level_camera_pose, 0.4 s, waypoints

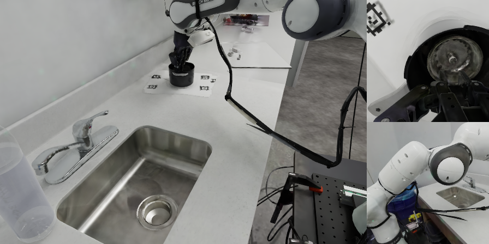R -18 396 969, -12 99 10, -60 0 -80, 22. Camera 460, 0 57 82, 100 0 0
R495599492488599510440500420022

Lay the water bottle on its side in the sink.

R495585480484598511441500419028
